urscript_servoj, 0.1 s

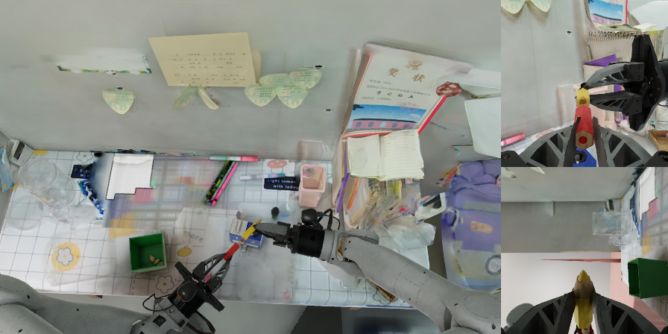R joints -33 -32 -13 -92 132 24 44, 368 -22 191, 21 98 1, -1 1 -100, 15. L joints 31 -31 46 -123 -22 -38 59, 296 41 191, 76 -64 -1, -64 -76 -2, 14. Camera 66 -32 1227, 41 2 -91, 4 -100 -1
servoj([-0.5820, -0.5593, -0.2301, -1.6113, 2.3080, 0.4270, 0.7752]) # right
rq_move(208) # right
servoj([0.5370, -0.5478, 0.7969, -2.1505, -0.3785, -0.6620, 1.0293]) # left
rq_move(213) # left

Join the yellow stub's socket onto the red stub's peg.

servoj([-0.5869, -0.5531, -0.2320, -1.6302, 2.3081, 0.4120, 0.7647]) # right
rq_move(255) # right
rq_move(255) # left
